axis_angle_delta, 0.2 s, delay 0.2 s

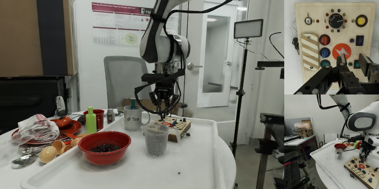R 557 -241 85, 1 2 -100, 100 -9 1, 25. Camera 341 487 307, 39 -90 -18, -92 -40 1

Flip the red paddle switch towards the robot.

position: -0.7 2.6 -2.6; rotation: -0.63 0.74 0.25 1.4; gripper: 2.4
